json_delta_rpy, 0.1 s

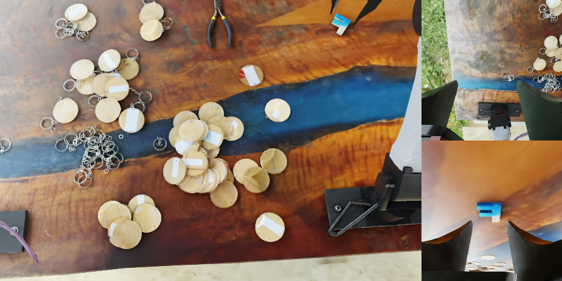R 408 -376 36, -2 0 -100, -61 -79 1, 50. L 278 426 313, 51 2 -86, 1 -100 -2, 87. Camera -104 -51 715, 34 -3 -94, -7 -100 0

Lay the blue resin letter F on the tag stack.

{"right": {"position": {"x": -0.8, "y": 1.6, "z": -2.8}, "grip": 0.57}}
